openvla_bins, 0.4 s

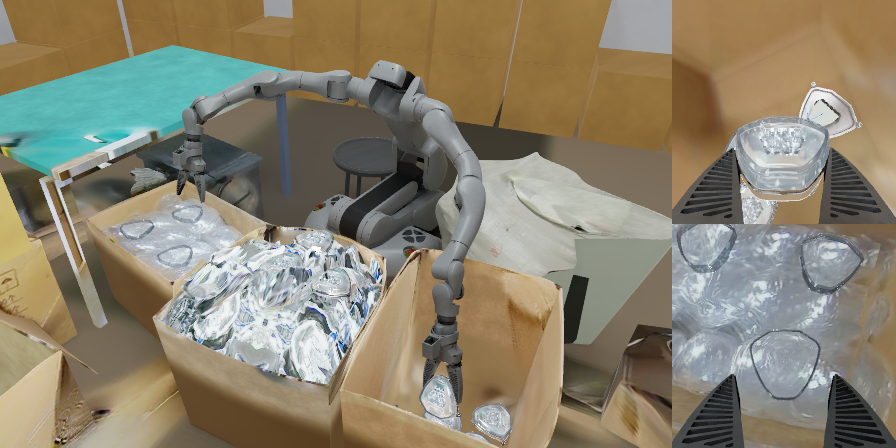R -612 -116 2132, -14 94 32, -88 -27 40, 119. L 335 534 1601, -1 98 20, -69 -15 71, 113. Camera 1552, 0 -83 -56

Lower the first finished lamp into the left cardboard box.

128 128 128 128 129 128 255 132 142 137 129 134 131 157
